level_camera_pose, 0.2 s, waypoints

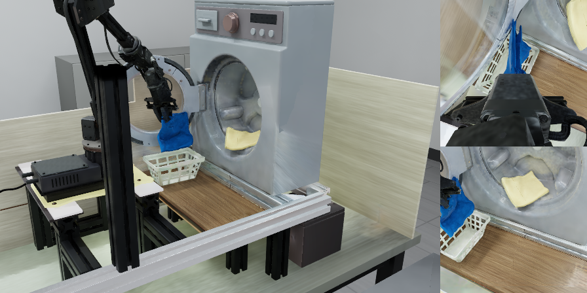R -141 313 1109, 25 94 23, 84 -9 -53, 11. Camera 497, 0 33 94, 100 0 0
R465578527525594523584491447011

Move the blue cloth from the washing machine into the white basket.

R465578527525594523584491447000
